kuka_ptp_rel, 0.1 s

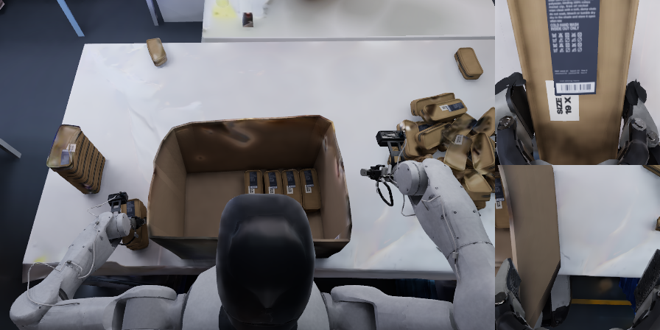R joints 108 -58 -104 -115 55 3 42, 399 -400 439, 49 0 -87, 1 -100 0, 119. L joints -93 11 117 -101 2 24 -38, 350 474 77, 33 6 -94, 20 -98 1, 88. Camera -15 12 1351, 44 0 -90, -1 -100 0

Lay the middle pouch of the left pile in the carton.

R: GRIP(120.2)
L: PTP_REL {A1 0.60, A2 -1.92, A3 -0.68, A4 -1.16, A5 -1.80, A6 0.27, A7 0.36}
L: GRIP(60.1)
